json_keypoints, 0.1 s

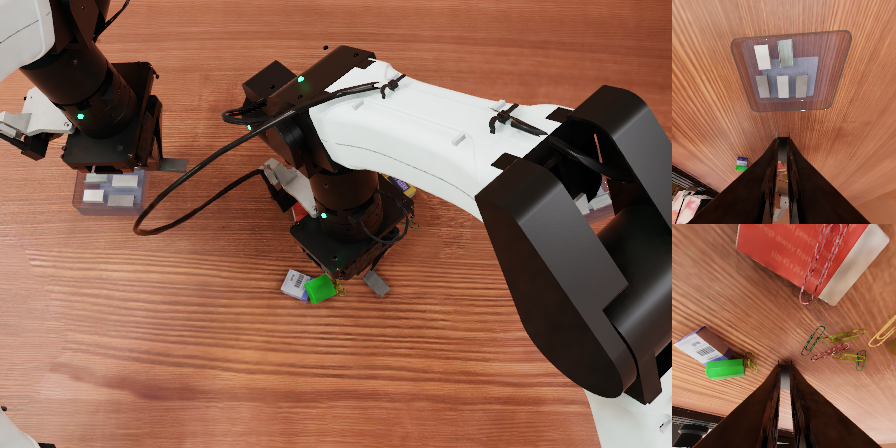R 252 -14 14, -17 -15 -97, 68 -73 -1, 12. L 340 199 66, -1 -20 -98, 100 -7 0, 12. Camera 12 15 701, 38 0 -92, 2 -100 1
{"right": {"points": [272.5, 3.4, 131.1, 241.2, -2.7, 14.4, 262.8, -25.8, 14.1]}, "left": {"points": [341.5, 223.4, 183.8, 356.0, 198.1, 66.3, 324.5, 200.2, 66.2]}}

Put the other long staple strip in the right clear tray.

{"right": {"points": [270.3, -0.3, 165.2, 246.6, -3.1, 46.9, 263.7, -21.8, 46.7]}, "left": {"points": [341.5, 223.5, 183.8, 352.3, 198.3, 66.3, 328.1, 200.0, 66.2]}}
